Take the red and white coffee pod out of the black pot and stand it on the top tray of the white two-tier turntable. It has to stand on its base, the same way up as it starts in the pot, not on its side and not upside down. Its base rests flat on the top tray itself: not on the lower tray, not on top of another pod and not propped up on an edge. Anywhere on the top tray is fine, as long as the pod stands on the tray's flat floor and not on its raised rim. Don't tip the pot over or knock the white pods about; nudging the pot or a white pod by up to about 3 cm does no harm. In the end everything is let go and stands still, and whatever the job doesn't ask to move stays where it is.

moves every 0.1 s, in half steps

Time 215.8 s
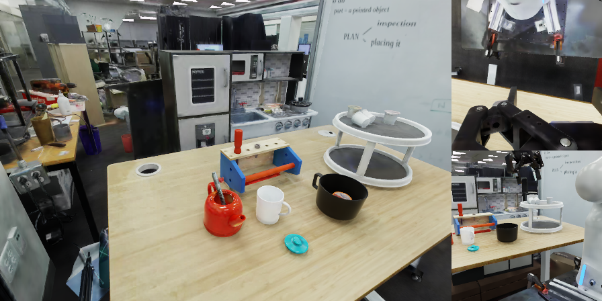C528 R612536308526596491418517446088e687463238

R494504515500500500479
R488510530501500503479
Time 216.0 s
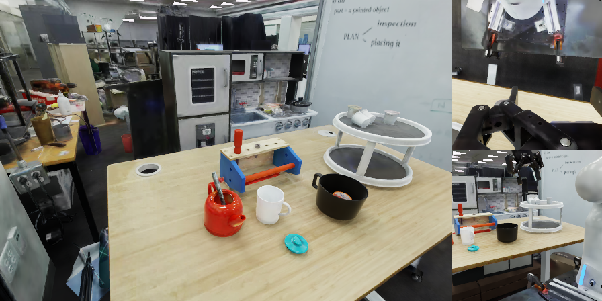C528 R612536308526596491418517446086e687463238

R473522567503502506482
R462534600503502511492
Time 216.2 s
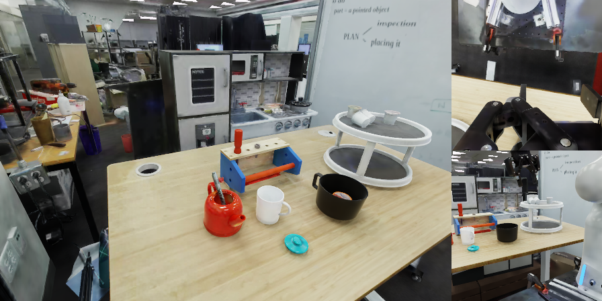C528 R610538312523597493417516446067e685461240

R452550631504502514500
R444562649502502517500
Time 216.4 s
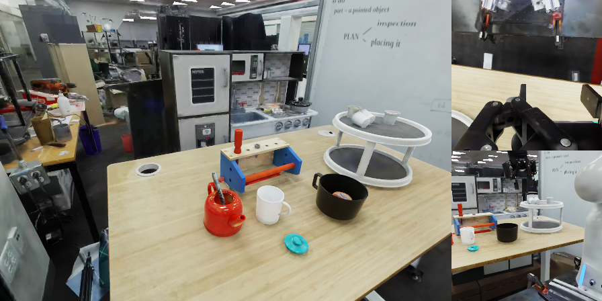C528 R606541321518598495416513448067e681459244

R441572657503502520500
R438578657505502521500
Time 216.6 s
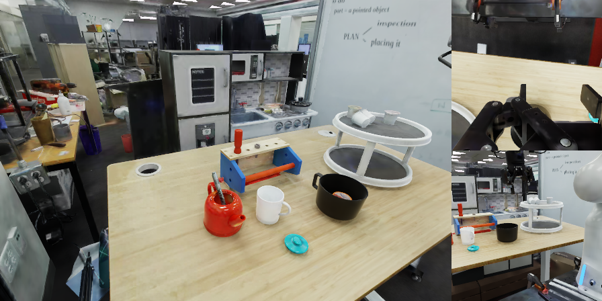C528 R602547332512599496414509449067e676456251

R440584654505500521500
R439588651506500519500
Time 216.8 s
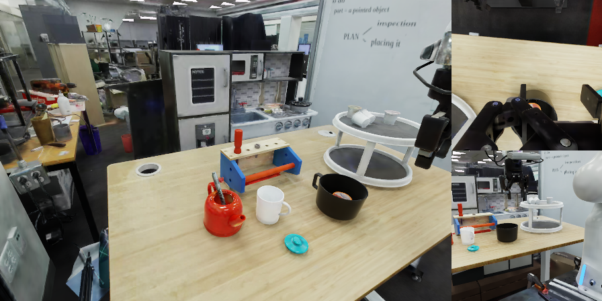C528 R598554343506600498414504450067e671454258

R441598643503500515500
R443608640503500511500
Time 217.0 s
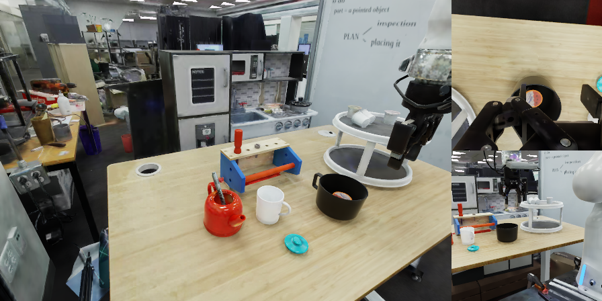C528 R594561352501600500413501451067e666452267

R446616630
R449622620
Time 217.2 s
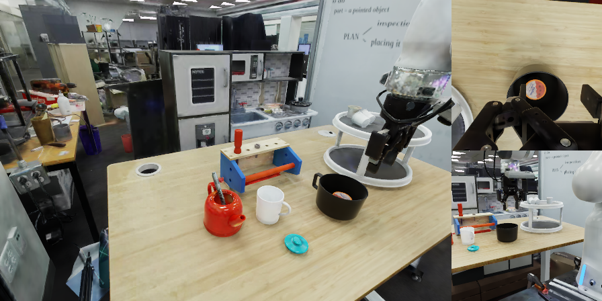C528 R591570361500600500413500451067e660453277

R457614602
R461604588
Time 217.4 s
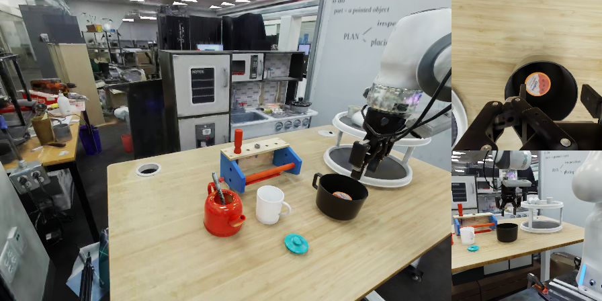C528 R588577366499600500413500451067e655454285

R470578568
R478556554
